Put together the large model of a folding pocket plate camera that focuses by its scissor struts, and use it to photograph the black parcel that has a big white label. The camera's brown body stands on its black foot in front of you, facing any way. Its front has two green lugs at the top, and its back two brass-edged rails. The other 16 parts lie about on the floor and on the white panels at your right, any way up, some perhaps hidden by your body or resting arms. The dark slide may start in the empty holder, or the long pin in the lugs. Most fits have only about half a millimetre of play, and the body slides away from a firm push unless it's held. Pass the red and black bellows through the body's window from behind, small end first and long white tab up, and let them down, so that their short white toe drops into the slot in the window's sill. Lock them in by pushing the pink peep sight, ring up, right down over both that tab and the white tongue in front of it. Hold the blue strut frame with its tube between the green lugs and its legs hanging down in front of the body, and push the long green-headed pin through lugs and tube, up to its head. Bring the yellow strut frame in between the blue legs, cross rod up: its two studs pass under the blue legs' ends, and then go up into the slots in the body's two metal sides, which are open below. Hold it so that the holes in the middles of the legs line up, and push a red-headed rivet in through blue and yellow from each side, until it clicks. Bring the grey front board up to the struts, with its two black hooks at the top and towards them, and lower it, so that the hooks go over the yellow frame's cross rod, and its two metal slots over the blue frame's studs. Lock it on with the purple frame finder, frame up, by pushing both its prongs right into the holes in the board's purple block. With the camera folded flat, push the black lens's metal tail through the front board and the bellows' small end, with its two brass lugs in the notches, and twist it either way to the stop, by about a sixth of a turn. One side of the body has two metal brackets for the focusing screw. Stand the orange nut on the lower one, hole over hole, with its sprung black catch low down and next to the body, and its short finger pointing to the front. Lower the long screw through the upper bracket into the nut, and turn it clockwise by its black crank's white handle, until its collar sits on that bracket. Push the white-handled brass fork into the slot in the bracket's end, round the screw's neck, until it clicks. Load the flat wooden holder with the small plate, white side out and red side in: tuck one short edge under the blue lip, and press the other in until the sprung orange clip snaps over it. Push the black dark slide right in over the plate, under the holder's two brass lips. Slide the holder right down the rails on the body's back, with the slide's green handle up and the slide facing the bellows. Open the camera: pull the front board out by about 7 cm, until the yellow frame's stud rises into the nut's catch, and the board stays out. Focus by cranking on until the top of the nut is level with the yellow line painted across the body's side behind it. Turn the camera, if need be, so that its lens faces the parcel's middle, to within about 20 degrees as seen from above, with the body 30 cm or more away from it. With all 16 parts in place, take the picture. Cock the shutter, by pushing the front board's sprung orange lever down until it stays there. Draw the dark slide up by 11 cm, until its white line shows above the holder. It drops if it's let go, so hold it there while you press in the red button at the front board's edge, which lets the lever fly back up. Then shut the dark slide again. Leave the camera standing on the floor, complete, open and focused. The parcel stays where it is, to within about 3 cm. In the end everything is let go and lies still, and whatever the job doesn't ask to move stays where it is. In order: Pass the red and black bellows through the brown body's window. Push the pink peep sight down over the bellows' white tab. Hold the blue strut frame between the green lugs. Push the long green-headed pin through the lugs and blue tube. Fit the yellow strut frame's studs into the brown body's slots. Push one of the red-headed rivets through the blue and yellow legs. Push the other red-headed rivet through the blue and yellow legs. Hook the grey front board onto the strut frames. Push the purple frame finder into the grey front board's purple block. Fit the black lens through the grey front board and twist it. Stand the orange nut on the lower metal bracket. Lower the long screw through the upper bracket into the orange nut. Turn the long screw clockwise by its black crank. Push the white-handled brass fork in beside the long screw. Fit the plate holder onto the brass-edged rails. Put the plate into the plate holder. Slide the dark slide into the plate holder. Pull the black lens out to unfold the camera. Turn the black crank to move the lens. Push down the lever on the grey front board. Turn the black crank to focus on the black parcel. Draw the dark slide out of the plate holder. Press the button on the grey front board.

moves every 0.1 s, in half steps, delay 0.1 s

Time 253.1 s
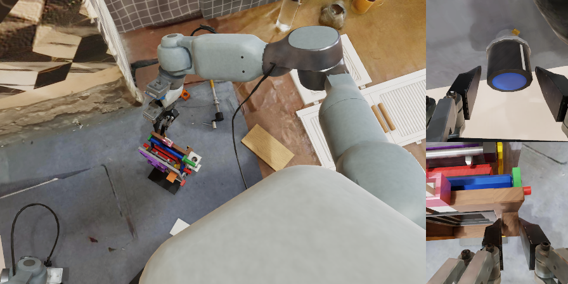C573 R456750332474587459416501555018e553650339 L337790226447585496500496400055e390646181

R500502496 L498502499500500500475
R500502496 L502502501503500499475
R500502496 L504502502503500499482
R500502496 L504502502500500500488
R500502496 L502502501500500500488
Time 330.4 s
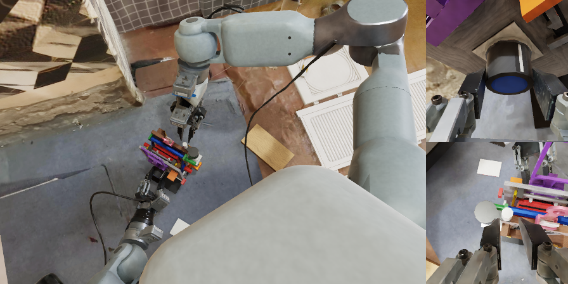C573 R480721317486588454405501531021e574633343 L451763306515542590561567458043e410673175

R497508486
R496510488e491484505
R497512486e490482504
R500508489
R500504489
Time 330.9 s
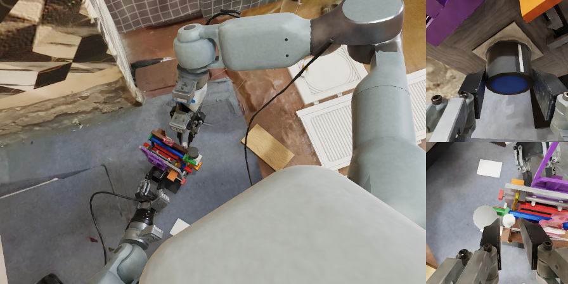C573 R479724316487588454405501530021e573632344 L451763306515542590561567458043e410673175

R497502490
R497502490499496502479
R499500491499496502479
R500500494497498501488
R500500494498500499489
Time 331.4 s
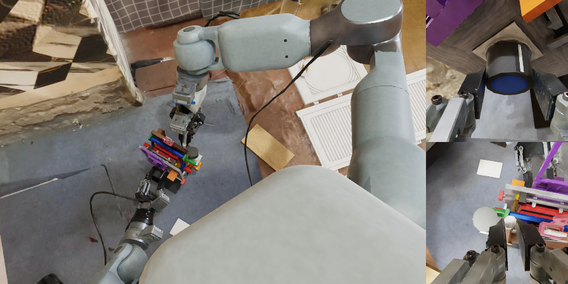C573 R479725315487587453404501529012e573632344 L451763306515542590561567458043e410673175

R500500496500500500489e497492503
R500500494
R500500494
R498500495
R500500496
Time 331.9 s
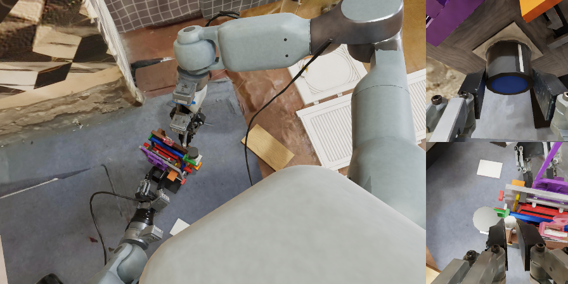C573 R479725315486588454404501529012e573631344 L451763306515542590561567458043e410673175

R500500494
R500500494
R500500496
R500500496
R500500494
R500500494
R500500496
R500500496
R500500496
R500500494
R500500494
R500500496
R504500502
R508502507
R513502510
R515502511
R518500509
R519500506
